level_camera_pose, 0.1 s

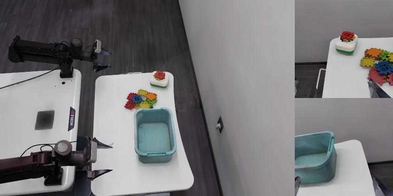R -151 983 466, 96 24 11, 7 17 -98, 88. L -205 997 1045, 95 29 9, 7 8 -99, 88. Camera 1184, 0 79 62, 100 0 0
R462746366596524511507517402088 L449749511595529509507508401088

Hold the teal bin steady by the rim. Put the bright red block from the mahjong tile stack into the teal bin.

R464746368594532508500524403082 L452750511594534507505508400088
